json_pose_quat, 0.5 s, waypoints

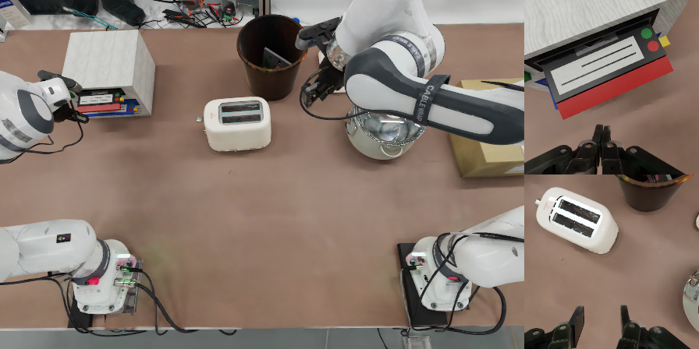R 363 -120 381, 6 20 -98, 52 -85 -14, 41. L 438 600 172, 31 -9 -95, -32 -95 -2, 1. Camera -94 17 1061, 35 0 -94, -1 -100 -1
{"right": {"position": [0.363, -0.120, 0.381], "rotation": [0.086, -0.959, -0.264, -0.057], "gripper": 0.041}, "left": {"position": [0.438, 0.600, 0.172], "rotation": [0.017, 0.973, -0.160, 0.164], "gripper": 0.001}}

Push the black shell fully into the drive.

{"right": {"position": [0.362, -0.120, 0.381], "gripper": 0.040}, "left": {"position": [0.447, 0.600, 0.164], "rotation": [0.021, 0.972, -0.107, 0.207], "gripper": 0.000}}
